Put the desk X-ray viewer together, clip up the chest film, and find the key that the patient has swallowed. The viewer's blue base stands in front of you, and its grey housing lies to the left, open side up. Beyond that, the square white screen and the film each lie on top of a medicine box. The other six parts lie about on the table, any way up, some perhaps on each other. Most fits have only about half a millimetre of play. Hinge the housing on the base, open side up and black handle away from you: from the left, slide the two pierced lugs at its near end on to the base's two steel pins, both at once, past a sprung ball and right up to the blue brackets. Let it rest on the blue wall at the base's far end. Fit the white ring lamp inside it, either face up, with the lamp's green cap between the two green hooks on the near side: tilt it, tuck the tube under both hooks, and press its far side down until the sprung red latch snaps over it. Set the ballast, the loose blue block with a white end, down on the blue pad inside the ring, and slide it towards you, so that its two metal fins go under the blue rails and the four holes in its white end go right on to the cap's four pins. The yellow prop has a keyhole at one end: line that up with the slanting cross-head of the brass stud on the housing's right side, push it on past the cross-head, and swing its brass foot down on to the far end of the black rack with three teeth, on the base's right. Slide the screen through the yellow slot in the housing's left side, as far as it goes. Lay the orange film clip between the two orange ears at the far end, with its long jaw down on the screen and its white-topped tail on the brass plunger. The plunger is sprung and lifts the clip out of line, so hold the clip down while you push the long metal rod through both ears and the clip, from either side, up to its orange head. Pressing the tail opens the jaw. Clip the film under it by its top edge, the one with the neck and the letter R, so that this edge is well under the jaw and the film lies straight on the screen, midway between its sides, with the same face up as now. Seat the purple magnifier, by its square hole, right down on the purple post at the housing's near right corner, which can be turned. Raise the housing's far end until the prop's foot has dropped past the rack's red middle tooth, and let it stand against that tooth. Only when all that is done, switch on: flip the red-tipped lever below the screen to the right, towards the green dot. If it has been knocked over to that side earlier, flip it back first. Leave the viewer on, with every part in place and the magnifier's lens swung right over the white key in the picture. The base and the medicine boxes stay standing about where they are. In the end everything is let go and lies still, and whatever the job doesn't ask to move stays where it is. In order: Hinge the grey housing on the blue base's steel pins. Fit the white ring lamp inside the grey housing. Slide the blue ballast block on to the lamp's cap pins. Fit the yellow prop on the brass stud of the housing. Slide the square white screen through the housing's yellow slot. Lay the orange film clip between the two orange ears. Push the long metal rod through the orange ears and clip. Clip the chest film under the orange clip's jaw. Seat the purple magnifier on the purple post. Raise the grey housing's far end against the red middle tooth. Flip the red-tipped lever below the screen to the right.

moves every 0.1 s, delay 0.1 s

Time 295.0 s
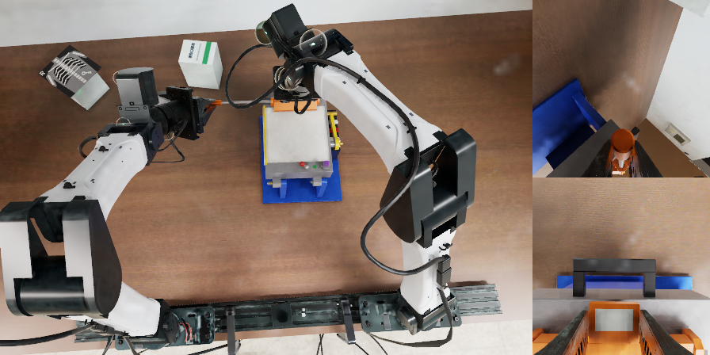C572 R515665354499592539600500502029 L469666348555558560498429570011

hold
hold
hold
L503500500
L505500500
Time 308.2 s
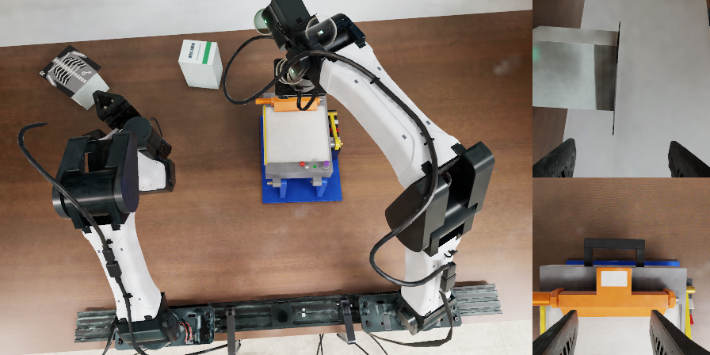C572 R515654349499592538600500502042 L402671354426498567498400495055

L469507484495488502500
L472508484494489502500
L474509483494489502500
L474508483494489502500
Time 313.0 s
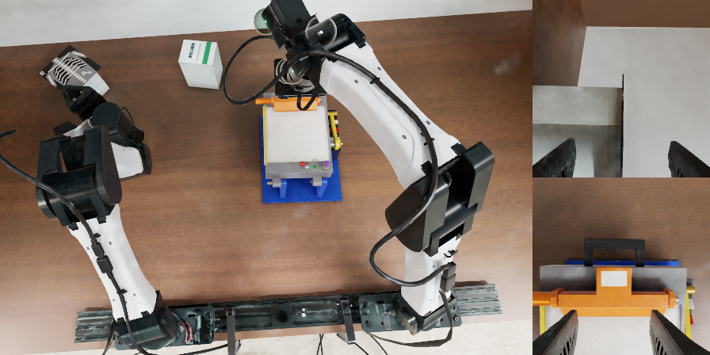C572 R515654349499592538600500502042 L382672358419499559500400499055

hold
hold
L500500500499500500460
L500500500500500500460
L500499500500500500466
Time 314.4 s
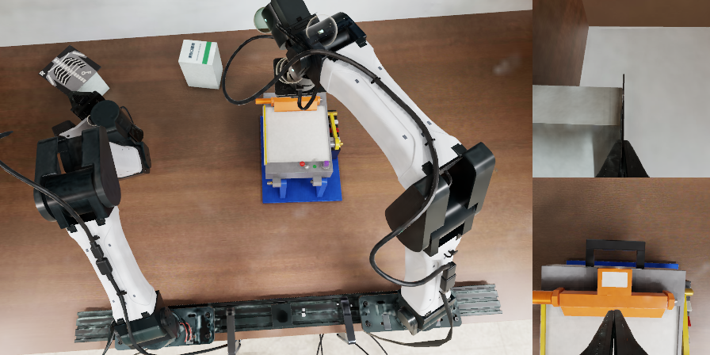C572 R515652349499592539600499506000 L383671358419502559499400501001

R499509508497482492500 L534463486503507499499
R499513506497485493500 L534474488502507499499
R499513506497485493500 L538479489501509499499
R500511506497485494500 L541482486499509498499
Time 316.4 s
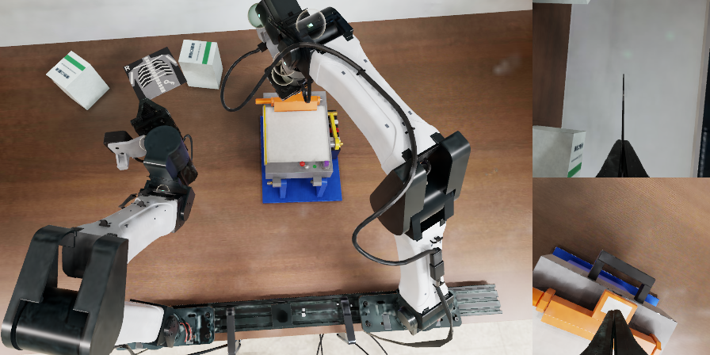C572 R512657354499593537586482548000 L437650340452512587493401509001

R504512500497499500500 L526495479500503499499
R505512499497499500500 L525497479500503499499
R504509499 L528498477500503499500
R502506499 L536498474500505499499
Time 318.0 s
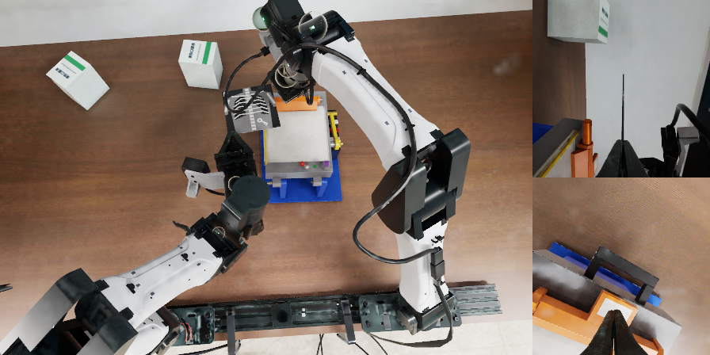C572 R513660354498594535585483549000 L481650323482517597495401516001

L523506484
L524503486500502500500
L526500487501503499500
L529501485501504499500
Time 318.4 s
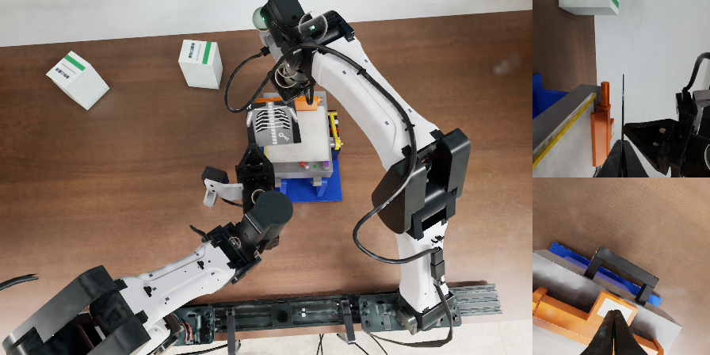C572 R513660354498594535585483549000 L493654317491519598499402519001

L522501488
L517503491502501500500
L512505494
L510506495501500500500
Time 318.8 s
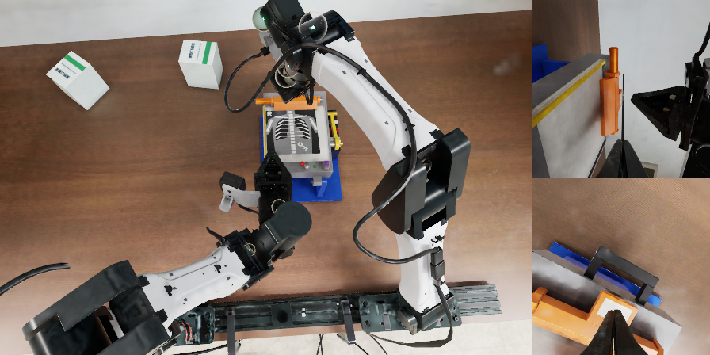C572 R513660354498594535585483549000 L501656314497520598499402520001

L508504495
L505501497
L503502498502498499500
L500503499
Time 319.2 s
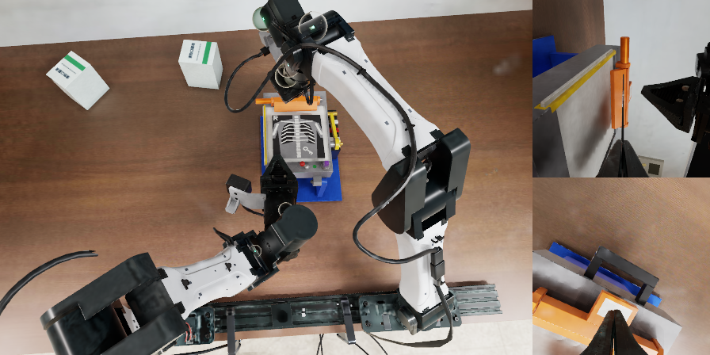C572 R513660354498594535585483549000 L504659314498520598500402520001

L499504500
L499505500
L498504499
L498502498
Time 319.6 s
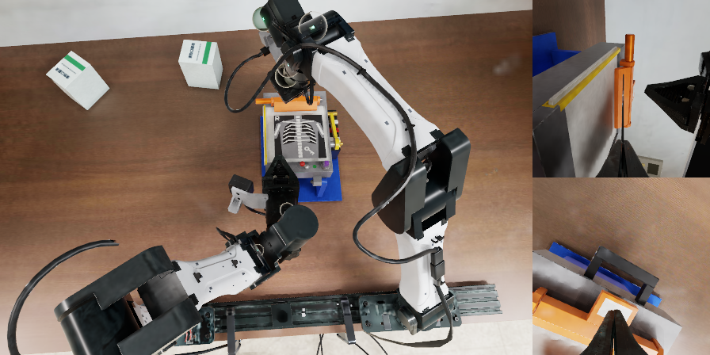C572 R513660354498594535585483549000 L504661314498520598499402520001

L498499497
L498499497
L498499497
L498499497
L497499498
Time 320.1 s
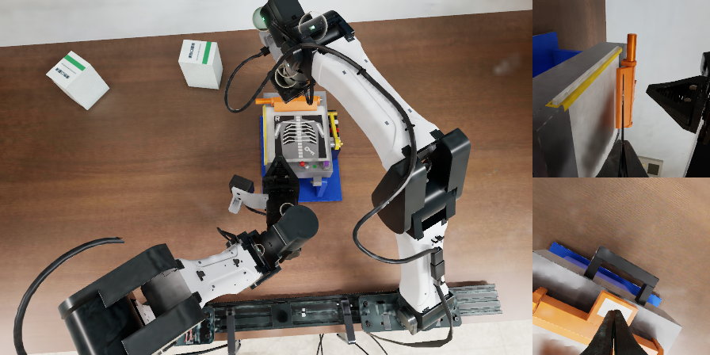C572 R513660354498594535585483549000 L505661314498520598499402520001

L497500498
L498501498
L499501498
L499502498
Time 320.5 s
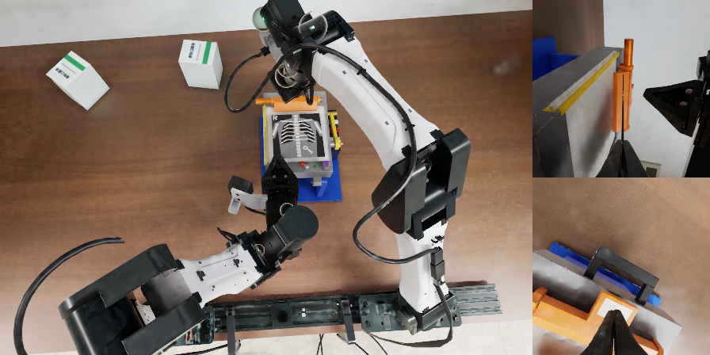C572 R513660354498594535585483549000 L504661314496519598498402518001

L500502499
L499502499
L499502499
L499502499
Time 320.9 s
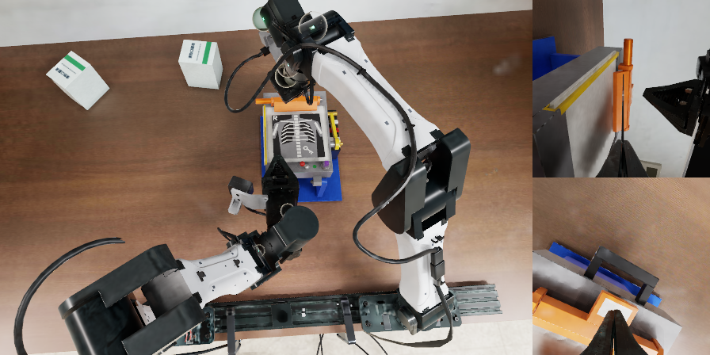C572 R513660354498594535585483549000 L504661314496518598499402518001

L499502499
hold
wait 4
R500503500 L501502501
R500506501 L501505502
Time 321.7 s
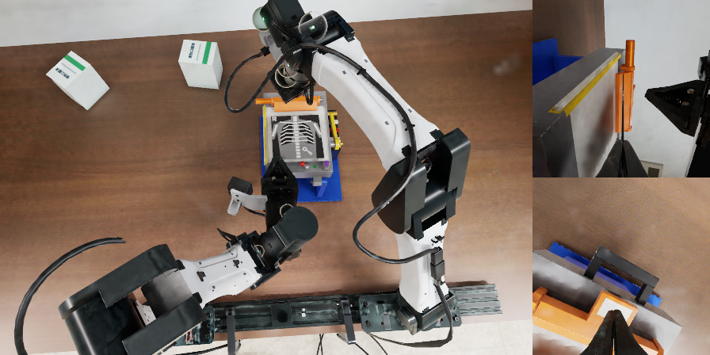C572 R513660354498594535585483549000 L503661314496519598500402519001

R501506500 L501506502
R501506500 L501508503
R501506500499501500500 L500507504
R501504500 L500506504
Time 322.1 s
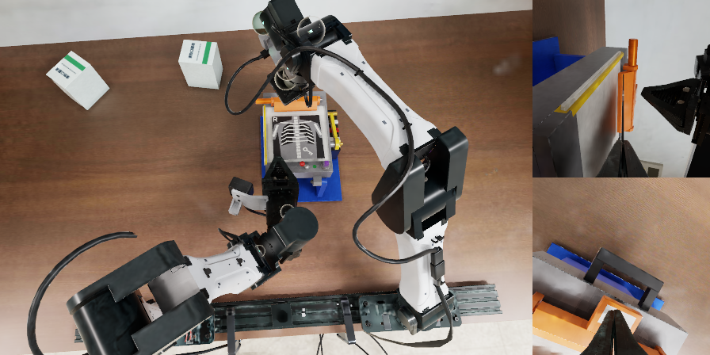C572 R513663355498594535585483550000 L504663314496518598499402518001

L500504503
L501502502
L501502502
L501502502
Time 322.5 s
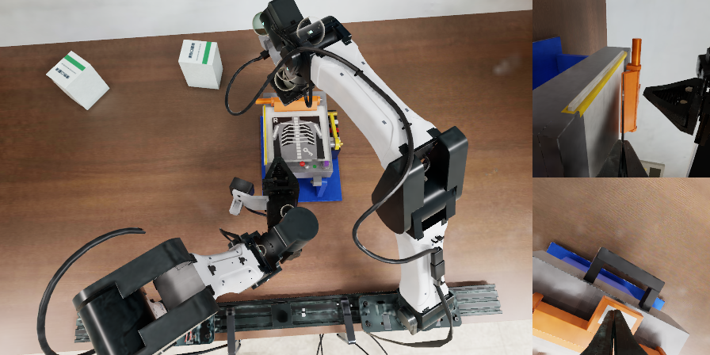C572 R513663354498594535585483550000 L504664314496518598500402518001

L501501502
hold
hold
hold
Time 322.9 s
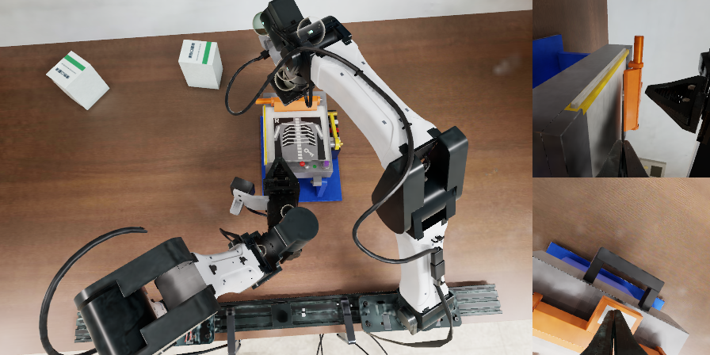C572 R513663355498594535585483549000 L505664314497519598500402519001

hold
hold
hold
hold
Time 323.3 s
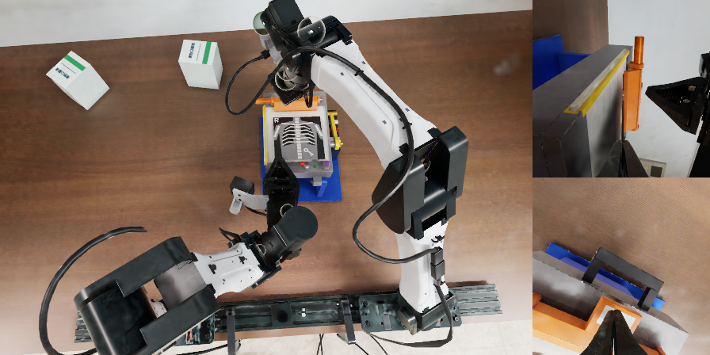C572 R514663355498594535586483549000 L504664315497519598500402519001

hold
R500504500 L499499502
R500506500 L498499505
R500509499 L499499504
R501510498 L500499502
R501508497 L502499501
R501505496
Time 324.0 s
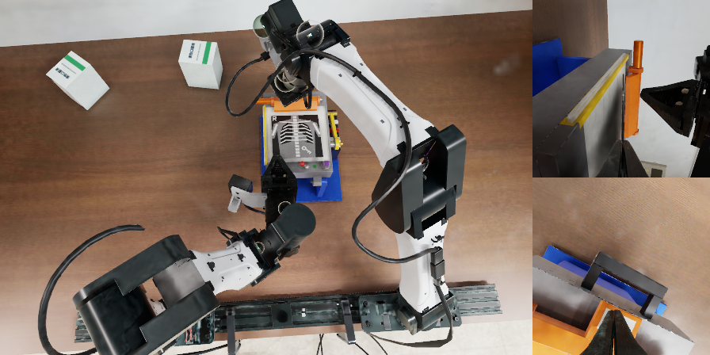C572 R513665355498594535586483549000 L503664316497519598500402519001

R501503496
R501502496
R501502496
R501502496
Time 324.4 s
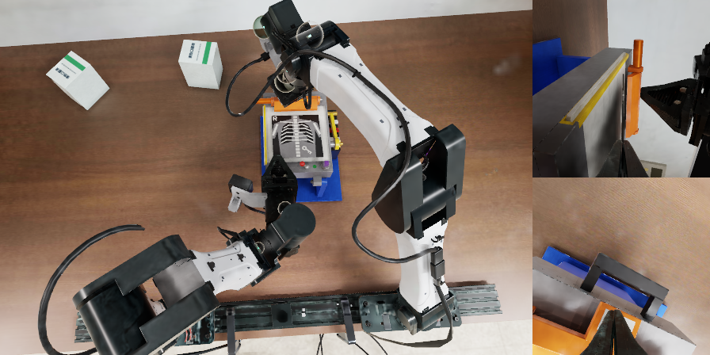C572 R513666355498594535586483549000 L504664316497519598500402519001

R501502496
R501501496
R501501496
R501501496 L501499503
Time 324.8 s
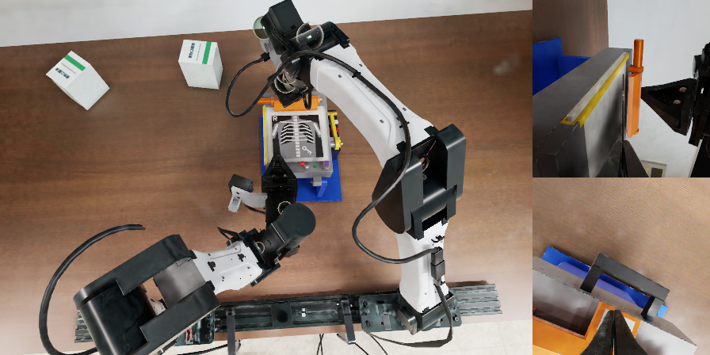C572 R513666355498593535586483549000 L504664316497519598500402519001

R501501496 L501499506
R501501496 L501499508
R501501496 L502498509
R501501496 L502498506
R501501496 L503498503
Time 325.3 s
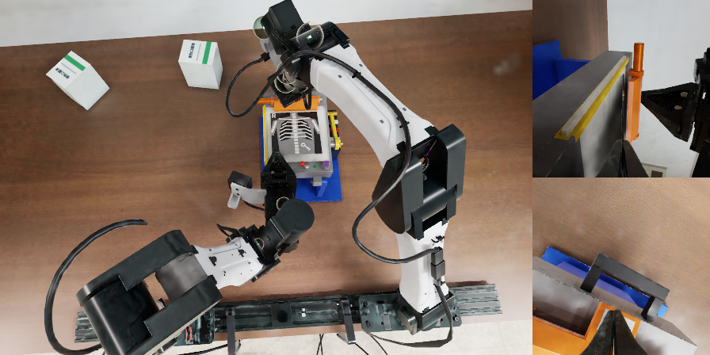C572 R513666355498593535586483548000 L503664318496519598500402519001

R501501496 L503498502
R501501496 L503498502
R501501496 L503498501
R501501496 L503498501
R501501496 L502498501
